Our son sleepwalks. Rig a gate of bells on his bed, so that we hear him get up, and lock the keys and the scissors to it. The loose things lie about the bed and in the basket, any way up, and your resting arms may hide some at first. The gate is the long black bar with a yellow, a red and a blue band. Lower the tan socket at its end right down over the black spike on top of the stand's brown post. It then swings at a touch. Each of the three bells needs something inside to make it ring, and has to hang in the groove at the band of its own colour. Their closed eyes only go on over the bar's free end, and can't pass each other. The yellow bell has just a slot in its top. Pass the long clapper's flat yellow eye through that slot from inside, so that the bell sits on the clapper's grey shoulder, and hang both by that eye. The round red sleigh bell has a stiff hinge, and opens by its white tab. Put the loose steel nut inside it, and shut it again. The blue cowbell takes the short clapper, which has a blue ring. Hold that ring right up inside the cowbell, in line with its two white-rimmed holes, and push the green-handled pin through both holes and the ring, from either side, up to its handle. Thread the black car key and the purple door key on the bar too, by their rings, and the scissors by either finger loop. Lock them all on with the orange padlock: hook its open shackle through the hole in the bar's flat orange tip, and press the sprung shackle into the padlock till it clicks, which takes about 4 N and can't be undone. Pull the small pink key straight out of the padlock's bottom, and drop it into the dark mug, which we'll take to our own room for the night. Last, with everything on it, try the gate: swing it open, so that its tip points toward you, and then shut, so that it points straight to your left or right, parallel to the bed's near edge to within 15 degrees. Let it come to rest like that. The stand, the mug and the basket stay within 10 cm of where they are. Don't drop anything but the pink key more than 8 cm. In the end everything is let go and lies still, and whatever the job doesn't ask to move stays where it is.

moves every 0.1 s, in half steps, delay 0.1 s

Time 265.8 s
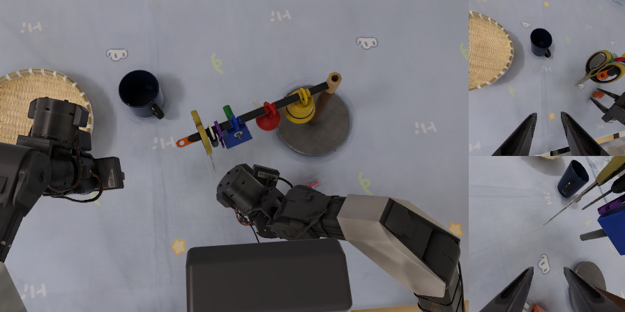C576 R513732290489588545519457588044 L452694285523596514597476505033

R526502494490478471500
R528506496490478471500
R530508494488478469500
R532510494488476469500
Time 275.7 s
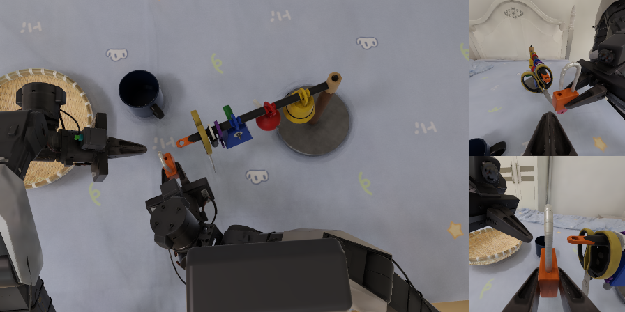C576 R473708294470547583593494537020 L463703300586551508509501400000

R506492508502504504490
R504496504
R502498504
R502498504
R502498504
hold
R506500506
R507500510498500502490
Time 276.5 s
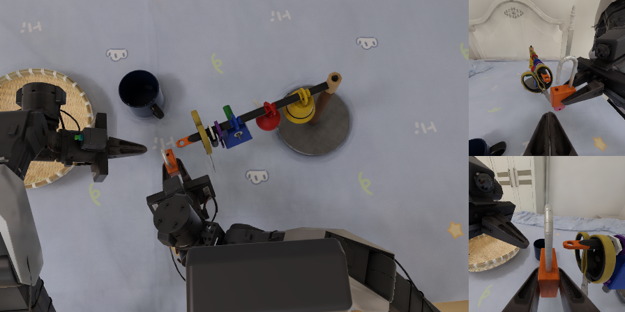C576 R474707295471546584594496535020 L463703300586551508509501400000

R509500515
R507500512
R504498506
hold
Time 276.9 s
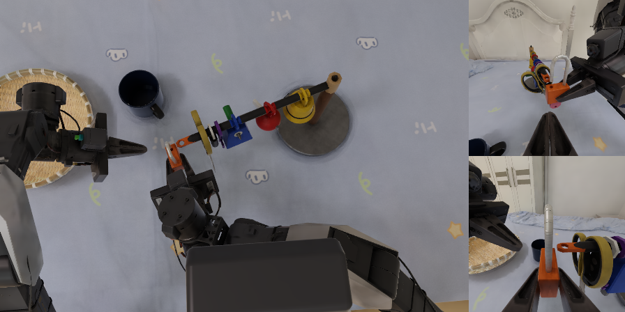C576 R476707298471546584594496535020 L463703300586551508509501400000

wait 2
R504500502
R508502504
R514500507
R516500507
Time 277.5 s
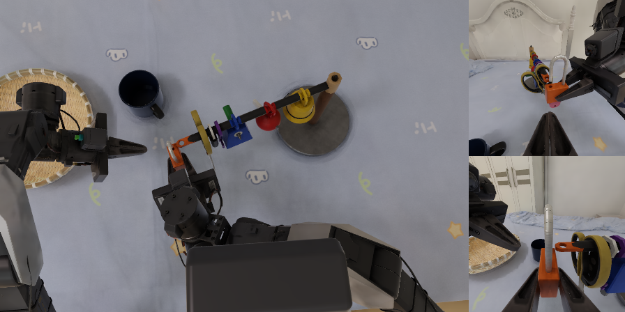C576 R477707298471546584594497535020 L463703300586551508509501400000

R514498505
R514498507
R514498507
R512498507
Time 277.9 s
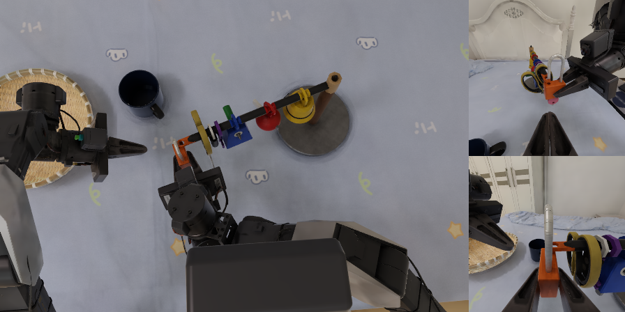C576 R480708299470546584594497535020 L463703300586551508509501400000

R508496504
hold
hold
hold
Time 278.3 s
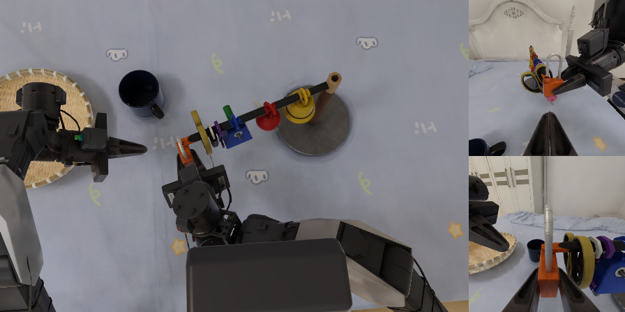C576 R480707300471546584594497535020 L463703300586551508509501400000

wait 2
R500504500
R502506500
R502510498
R500512498
